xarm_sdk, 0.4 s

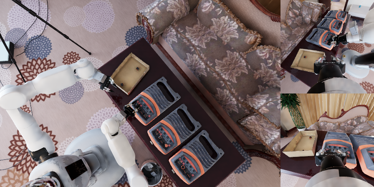R 599 154 94, 77 19 -61, 24 -97 0, 29. L 517 295 206, 26 -39 -88, -88 -48 -4, 30. Camera 500 -24 1447, 11 16 -98, 84 -55 0
right.set_servo_cartesian([599.5, 153.8, 93.5, -179.8, -52.3, 13.7])
right.set_gripper_position(237)
left.set_servo_cartesian([517.4, 294.7, 205.6, -177.2, -27.9, -62.9])
left.set_gripper_position(250)

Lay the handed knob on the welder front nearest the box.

right.set_servo_cartesian([574.3, 144.9, 132.4, -179.6, -52.1, 13.5])
right.set_gripper_position(243)
left.set_servo_cartesian([517.4, 295.4, 205.2, -177.2, -27.8, -62.7])
left.set_gripper_position(260)
